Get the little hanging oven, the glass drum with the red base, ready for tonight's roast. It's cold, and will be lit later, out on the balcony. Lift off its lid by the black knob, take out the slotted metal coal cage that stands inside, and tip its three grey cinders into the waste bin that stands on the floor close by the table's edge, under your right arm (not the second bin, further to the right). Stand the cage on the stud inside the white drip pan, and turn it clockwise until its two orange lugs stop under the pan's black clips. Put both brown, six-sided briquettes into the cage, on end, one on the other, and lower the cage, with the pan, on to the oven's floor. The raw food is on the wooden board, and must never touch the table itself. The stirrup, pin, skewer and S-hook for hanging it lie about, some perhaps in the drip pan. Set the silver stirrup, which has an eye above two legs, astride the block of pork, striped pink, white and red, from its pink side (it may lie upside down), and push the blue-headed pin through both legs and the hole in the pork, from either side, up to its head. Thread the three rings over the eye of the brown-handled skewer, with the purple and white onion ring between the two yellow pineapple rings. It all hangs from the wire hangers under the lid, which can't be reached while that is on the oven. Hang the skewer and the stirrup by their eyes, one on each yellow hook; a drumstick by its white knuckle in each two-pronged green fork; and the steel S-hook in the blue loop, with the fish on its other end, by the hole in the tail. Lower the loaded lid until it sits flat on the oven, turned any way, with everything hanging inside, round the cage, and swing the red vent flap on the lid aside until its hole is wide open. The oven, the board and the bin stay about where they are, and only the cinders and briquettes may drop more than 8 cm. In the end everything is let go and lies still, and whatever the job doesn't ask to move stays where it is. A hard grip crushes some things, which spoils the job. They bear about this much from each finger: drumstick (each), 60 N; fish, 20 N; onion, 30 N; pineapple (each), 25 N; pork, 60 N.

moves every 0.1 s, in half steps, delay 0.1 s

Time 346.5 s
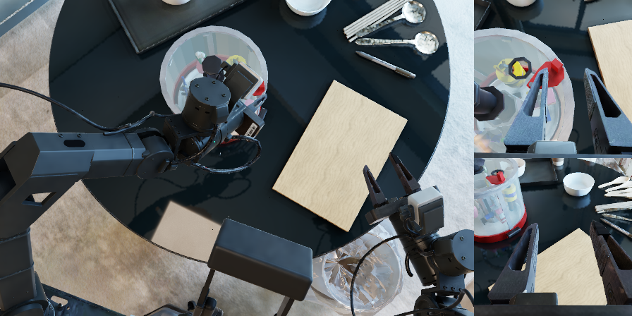C581 R559682281465517592594500535044 L509687313555556562574500433031

done
